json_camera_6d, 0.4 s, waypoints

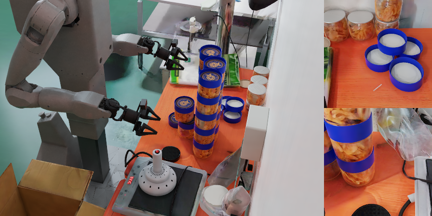R -25 76 1760, 93 34 11, -15 64 -75, 89. L 114 -230 2093, 90 43 2, -28 62 -74, 90. Camera 1377, 0 -77 -64
{"right": {"position": [-0.025, 0.076, 1.760], "rotation": [0.330, -0.688, -0.647, -0.148, 0.639, -0.755], "gripper": 0.089}, "left": {"position": [0.114, -0.230, 2.093], "rotation": [0.332, -0.658, -0.676, -0.277, 0.617, -0.736], "gripper": 0.090}}

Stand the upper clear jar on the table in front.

{"right": {"position": [0.013, 0.035, 1.866], "rotation": [0.162, -0.783, -0.601, 0.306, 0.619, -0.724], "gripper": 0.089}, "left": {"position": [0.114, -0.230, 2.093], "rotation": [0.332, -0.658, -0.676, -0.277, 0.617, -0.736], "gripper": 0.089}}
